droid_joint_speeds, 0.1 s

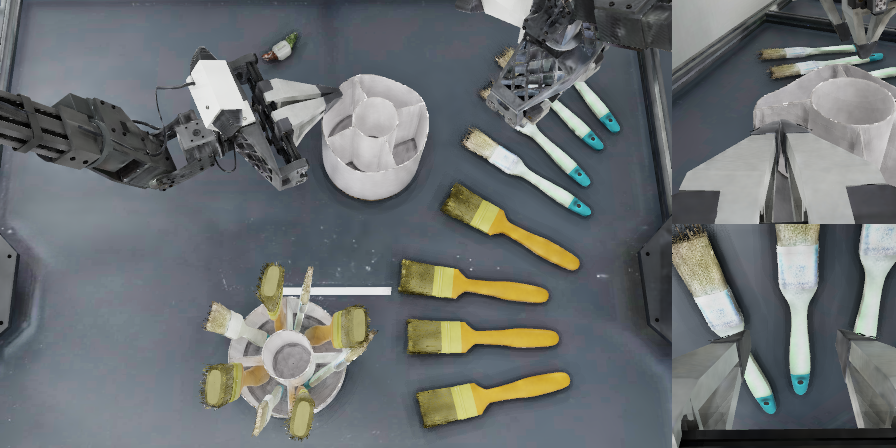R joints -47 7 30 -1 59 6, 218 -251 64, -10 -9 -99, 65 -76 1, 47. L joints 23 25 40 0 -58 0, 203 4 110, 41 -90 -11, -91 -42 1, 0. Camera -148 -4 822, 28 0 -96, -1 -100 0

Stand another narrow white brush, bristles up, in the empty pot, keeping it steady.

[0.00, 0.11, -0.03, -0.01, -0.08, 0.01, 0.27, 0.00, 0.01, 0.00, 0.00, -0.01, 0.00, 1.00]
